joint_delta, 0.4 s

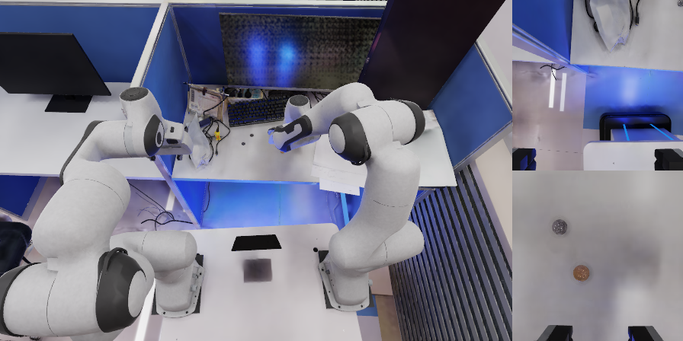R joints 9 25 8 -128 -5 152 66, 514 -147 91, -1 2 -100, 0 -100 -2, 35. L joints 1 -40 -1 -157 0 115 46, 319 314 327, -5 0 -100, 0 -100 0, 78. Camera -186 16 1115, 49 -1 -87, -3 -100 -1

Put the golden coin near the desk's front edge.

R528575481564481514528499
